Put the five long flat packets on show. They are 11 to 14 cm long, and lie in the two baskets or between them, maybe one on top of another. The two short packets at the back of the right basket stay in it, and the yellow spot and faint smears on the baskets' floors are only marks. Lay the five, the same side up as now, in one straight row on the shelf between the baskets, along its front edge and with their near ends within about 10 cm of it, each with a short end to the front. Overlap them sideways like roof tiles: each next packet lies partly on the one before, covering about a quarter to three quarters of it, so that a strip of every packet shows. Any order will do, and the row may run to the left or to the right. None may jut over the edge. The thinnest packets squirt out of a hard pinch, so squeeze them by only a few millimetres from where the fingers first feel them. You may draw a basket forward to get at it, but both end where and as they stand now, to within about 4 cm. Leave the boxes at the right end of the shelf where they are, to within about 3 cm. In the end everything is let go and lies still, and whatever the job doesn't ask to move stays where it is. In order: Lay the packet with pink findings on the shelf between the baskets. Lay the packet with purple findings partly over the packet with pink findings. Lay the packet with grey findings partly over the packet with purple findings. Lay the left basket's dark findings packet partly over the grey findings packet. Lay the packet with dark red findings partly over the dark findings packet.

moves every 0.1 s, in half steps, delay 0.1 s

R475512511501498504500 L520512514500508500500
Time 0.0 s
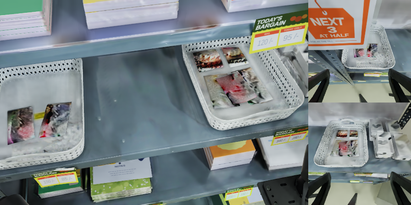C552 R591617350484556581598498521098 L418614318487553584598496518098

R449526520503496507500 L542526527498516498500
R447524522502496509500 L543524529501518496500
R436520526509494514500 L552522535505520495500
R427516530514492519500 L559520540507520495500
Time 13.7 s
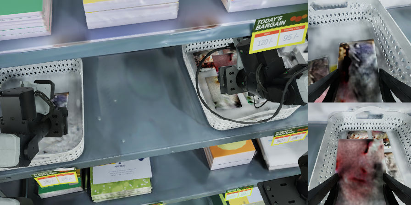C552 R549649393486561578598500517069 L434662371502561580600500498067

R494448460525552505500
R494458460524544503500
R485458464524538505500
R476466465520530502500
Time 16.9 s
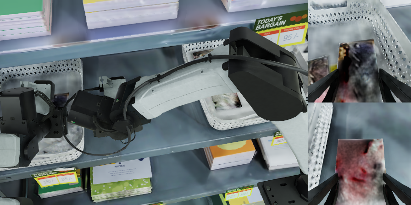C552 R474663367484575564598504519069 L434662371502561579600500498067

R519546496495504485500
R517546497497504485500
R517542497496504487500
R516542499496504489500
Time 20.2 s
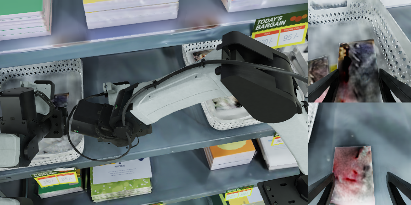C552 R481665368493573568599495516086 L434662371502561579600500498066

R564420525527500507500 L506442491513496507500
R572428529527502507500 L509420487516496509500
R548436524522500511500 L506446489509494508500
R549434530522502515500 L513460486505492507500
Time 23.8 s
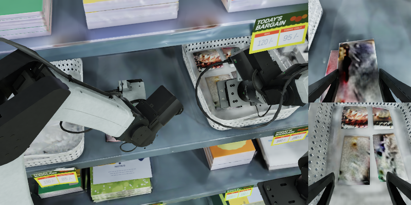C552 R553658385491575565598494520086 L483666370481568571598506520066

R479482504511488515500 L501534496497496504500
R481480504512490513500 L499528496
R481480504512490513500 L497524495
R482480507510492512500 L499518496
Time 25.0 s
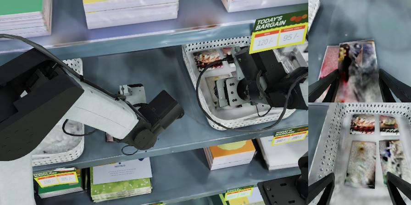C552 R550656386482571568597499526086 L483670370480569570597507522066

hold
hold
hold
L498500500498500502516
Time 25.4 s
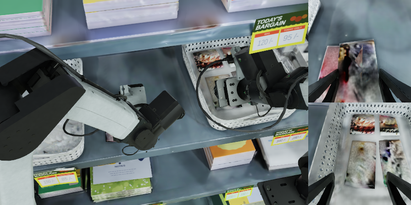C552 R550656386482571568597499526086 L483670370479568570597507522066

L498500500498500502516
L500496500500502500509
L500494500
L500484500502502500500
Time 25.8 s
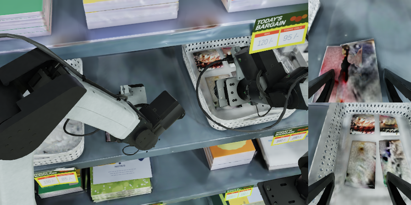C552 R550656386482571568597499526086 L484670370479568570597507522082

L498474500505502503500
L498450500510502502500
L500426502516502499500
L485404505520502500500
L470394506522502500500
L446402505521502506500
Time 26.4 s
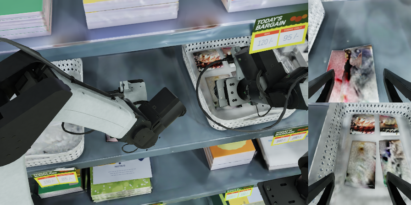C552 R550656386482571568597499526086 L484662370480565574597505522082

L425418499518502512500
L427448496511500515500
L423456499510498510505
L418458500511498506505
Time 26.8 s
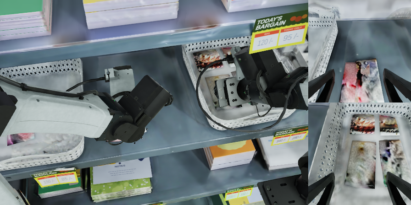C552 R550656386482571568597499526086 L477650371480558579598503522083

L420464500511498504500
L422462503515496497500
L424468503516498493500
L426476502516498491500
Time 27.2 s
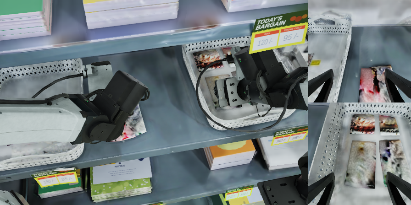C552 R550656386482571568597499526086 L464646371476554580596504526086

L426482502515498489500
L430488504515500485500
L434492503513502484500
L434500503513504486506
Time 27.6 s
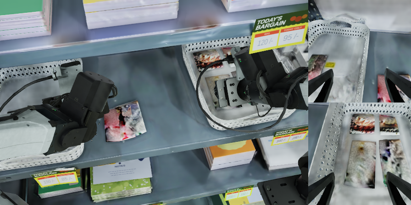C552 R550656386483572568597499526086 L449645370472552581594500533086

L440504504511508488506
L448506506510508490500
L452512505505512495500
L452516507500514498500
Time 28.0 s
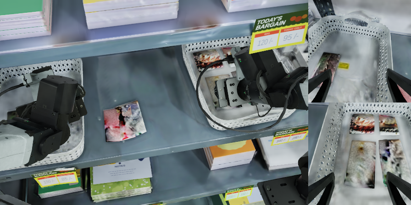C552 R550656386483572568597499526086 L436649369469553579592496539092

L454518505498514500500
L454520503494520501500
L454526503487524502500
L456530504485524503500
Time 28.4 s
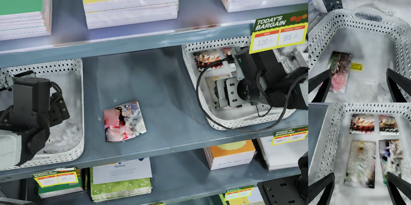C552 R550656386483571568597499526086 L424653368468559575591498540092

R499518516502504500500 L457532500484532501505
R496538532502506500500 L455526499486540497505
R495540534502506502500 L467510504493538496500
R492534529501504504500 L497510514500534498500
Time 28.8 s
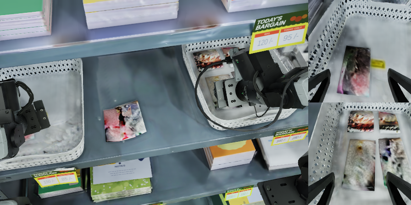C552 R551661387486573566597497524086 L411661365471569566592503538096

R489522524505502507500 L522510525508532500500
R486522520503500507500 L521510529512524500500
R487526514499498506500 L513508527516516501500
R487524512 L510506520516512501500
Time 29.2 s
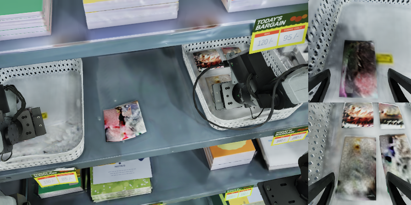C552 R551666390488574566598497522086 L411667365478573564595502530096

R488524510499498506500 L507508516514510501500
R484524507497496505500 L506508511512506500500
R485524503497496505500 L506506511512506500500
R485520503497496505500 L505504507512504500500
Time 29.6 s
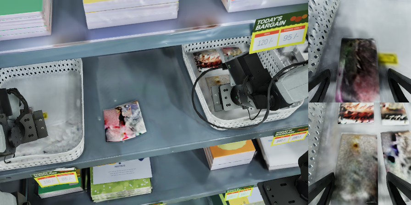C552 R552670391489576564598496521086 L411670366478573564595502530096

R485514503498496508500 L504506501508504500500
R488514500496496507500 L505510493505502497500
R489518496493496505500 L507516487499502496500
R491522492491496504500 L508520481497500495500
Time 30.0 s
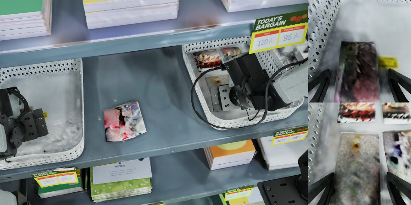C552 R551671392489576565598497521086 L411671368478571567595502530096

R492524490489496504500 L508522479495500495500
R492524488489496502500 L509522477495500497500
R492524488489496502500 L509522477495502497500
R495524487490496500500 L509522477495502497500
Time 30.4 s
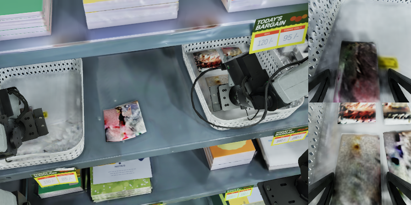C552 R551671392488575565598498520086 L411671368478571567595500531096

R495524487490496500500 L507522477495502497500
R495524487490496500500 L509522477494502499500
R495522487490496500500 L509520477494504499500
R497522485490494500500 L509520477493502496500
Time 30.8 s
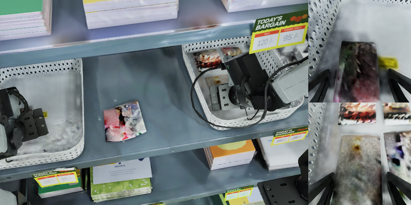C552 R550671392488575565598499520086 L410671368477570567595500532096

R499522484488494498500 L508520479491502496500
R499522484488494498500 L508520481491502496500
R501520484489496496500 L508518481491502496500
R501520484489496496500 L506518483490502498500
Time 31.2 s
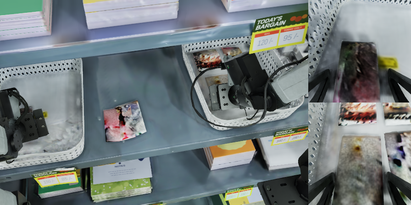C552 R550671393487575565598500520086 L411671368477569568595500532096

R502520482489496496500 L506518483490502498500
R502520482489494496500 L506516483490502498500
R502520482489494496500 L506516483490502498500
R499520484491496496500 L506516483492502498500
R499520484491496496500 L505516485492502498500
R501520484491496496500 L505516485492502498500
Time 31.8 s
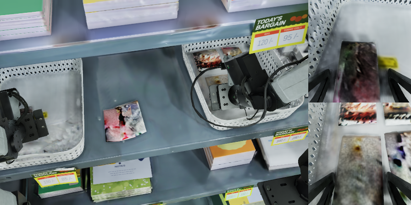C552 R550671393487575565598500520086 L411671367477569568595500531096

R503520484489496496500 L502514488492502498500
R504520482489496496500 L504514489492502498500
R502520482491494496500 L504514489492502498500
R501520484491494496500 L505516487492500498500
R502520482491494496500 L505516487492500498500
R502520482489494496500 L505516487492500498500
R502520482489494496500 L503514486492500498500
R502520482491494496500 L503514486492500498500
R502520482491494496500 L504514489492500498500
R502520482491494496500 L505514487492500498500
R502520482489494496482 L505514487492500498460
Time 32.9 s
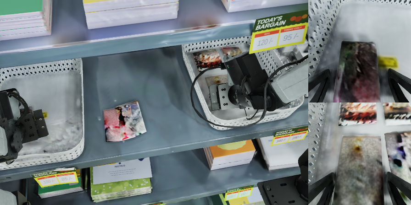C552 R550671393487575565598500520086 L411671367477569568595500531096

R502520482489494496482 L505516487492500498460
R502520482489496496490 L503516486492500498478
R501516484491496496500 L502510488492500498500
R501516484491496496500 L502510488492500498500
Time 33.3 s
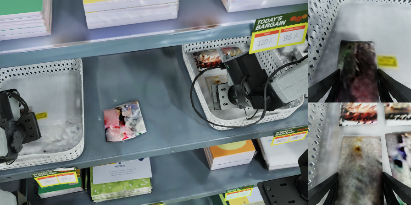C552 R550671393487575565598500520071 L411671367478569568595500531060

R501516484491496496500 L502510488492500498500
R502500492496500499500 L502510490492500498506
R502484500504502501500 L502510490492500498500
R502464500506502501500 L500500498498500500500
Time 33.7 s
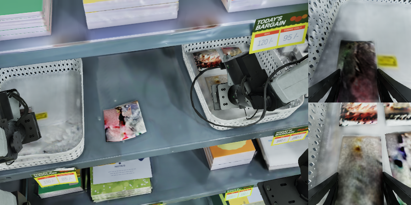C552 R550671393487575565598500520071 L411671367478570568595500531060

R502446500510502502500 L497492504502500500500
R500436502512502502500 L496488507506498501500
R496434511515502505500 L496486509506498501500
R492444519515502505500 L495476513511498504500
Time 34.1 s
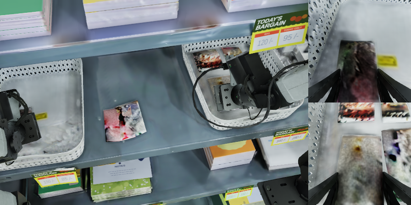C552 R552669390488577563598499520071 L411671366478570568595500531060

R489450522517502506500 L495468515513498505500
R487450526517502506500 L494462519517498506500
R484448529519502508500 L493458525519500506500
R484446531521502508500 L492452531523500507500
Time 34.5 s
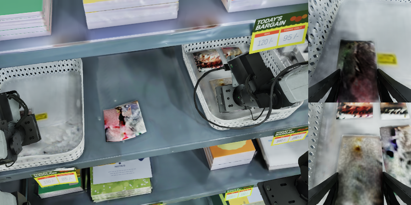C552 R553669389489578561598498520071 L411671365478570568595500531060

R483444533523502509500 L491446535525500507500
R484448531521502508500 L488440538527500509500
R489464524515502505500 L486440540527498509500
R494480517509502504500 L485440542529498510500
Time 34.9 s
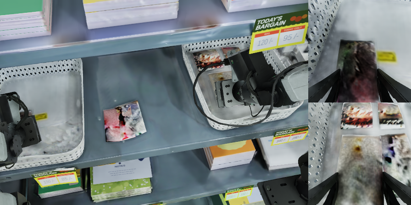C552 R551665391487574566598499520071 L412671364478571567595500531060

R498490510505502503500 L487440544529498510500
R499494506 L487442542527500507500
R499496504 L487442542527500507500
L487442542527500507500
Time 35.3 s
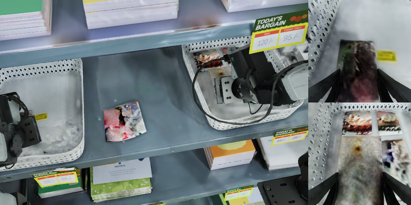C552 R551663393487572568598500519071 L412671364478571567595500531060

L487442542527500507500
L487444542527498507500
L487444542527498507500
L487448542525500507500
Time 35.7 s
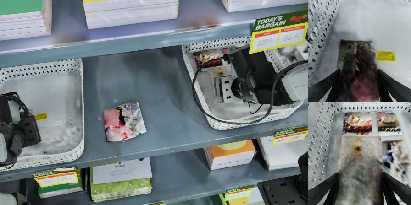C552 R550663393487572568598500519071 L412670364478570568595501531060

L488450540525500507500
L490454539523500507500
L491460533519500506500
L493468527516500503500
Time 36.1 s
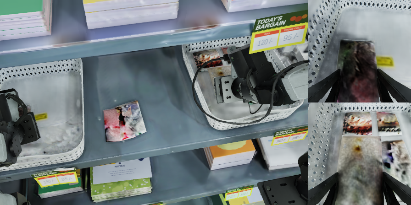C552 R550663393487572568598500519071 L411667366477566571595500531060

L494476519512500502500
L498488510506500501500
hold
hold
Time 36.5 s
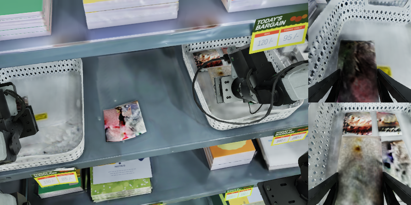C552 R550662393487572568598500519071 L410664369476562575595500531060

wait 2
R516472493509512498500
R531442488515526495500
R538416475520540494500
R542414464516548493500
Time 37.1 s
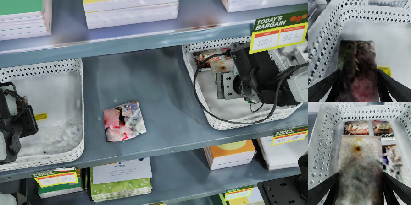C552 R551655393489566574599500515071 L410664369476561575595500531060

R524432450518550493500
R512452441520550494500
R491474443517540497500
R485480454516534499500
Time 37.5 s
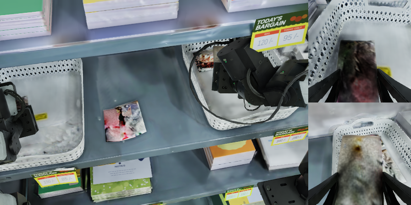C552 R546640386497556583600505500071 L410664369476561575595500531060

R476486465514526501500
R491496476511520498500
R482502476505512497500
R470508476499506494500
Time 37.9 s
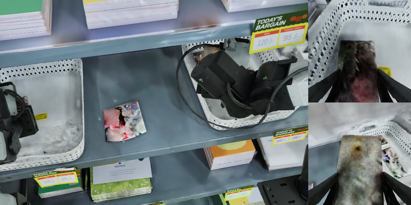C552 R538636380499550587599512494071 L410664369476561575595500531060

R445510469495498493500
R464514476494498489500
R468526477491496486500
R462536476485492483500
